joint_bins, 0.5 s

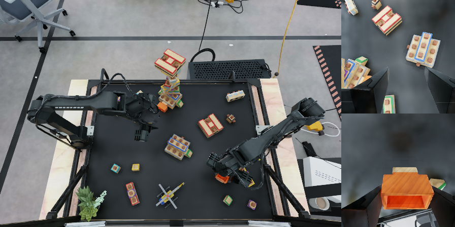R joints 32 84 52 -39 -9 155, -183 -211 74, -29 18 -94, -53 -85 0, 52. L joints 3 83 77 -46 -1 16, 22 78 225, 4 -61 -79, -97 16 -18, 46. Camera -295 17 1010, 41 0 -91, 0 -100 0

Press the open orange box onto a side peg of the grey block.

128 128 128 128 128 128 34 120 219 218 61 129 148 145
